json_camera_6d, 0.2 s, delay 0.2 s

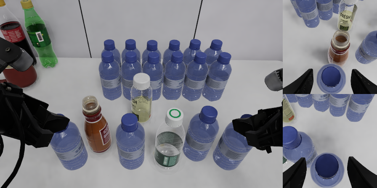R 203 48 353, -24 4 97, 94 -23 24, 53. L -159 37 338, 38 16 91, 82 41 -41, 52. Camera 440, 1 -72 -70
{"right": {"position": [0.203, 0.048, 0.353], "rotation": [-0.237, -0.971, -0.014, 0.942, -0.234, 0.239], "gripper": 0.053}, "left": {"position": [-0.159, 0.037, 0.338], "rotation": [0.438, -0.899, -0.019, 0.817, 0.406, -0.409], "gripper": 0.052}}

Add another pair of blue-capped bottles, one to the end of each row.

{"right": {"position": [0.202, 0.062, 0.364], "rotation": [-0.239, -0.970, 0.033, 0.944, -0.224, 0.241], "gripper": 0.053}, "left": {"position": [-0.157, 0.043, 0.351], "rotation": [0.435, -0.900, -0.019, 0.818, 0.405, -0.408], "gripper": 0.053}}
